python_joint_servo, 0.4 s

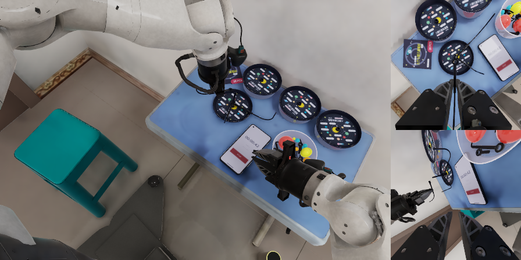R joints -48 -39 36 -91 170 37 -41, 434 -48 116, 14 85 -52, -44 -42 -80, 16. L joints -16 -64 38 -70 -104 58 -9, 535 149 107, 12 -10 -99, -64 -77 0, 4. Camera 172 -86 709, 34 30 -89, 64 -77 -1
right.servo_j([-0.834, -0.687, 0.623, -1.590, 2.960, 0.647, -0.718])
right.gripper.move(0.016)
left.servo_j([-0.272, -1.111, 0.658, -1.225, -1.814, 1.004, -0.157])
left.gripper.move(0.004)

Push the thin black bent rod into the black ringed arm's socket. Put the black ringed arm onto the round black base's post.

right.servo_j([-0.837, -0.689, 0.628, -1.590, 2.960, 0.647, -0.721])
left.servo_j([-0.265, -1.128, 0.660, -1.199, -1.813, 1.001, -0.167])
left.gripper.move(0.000)
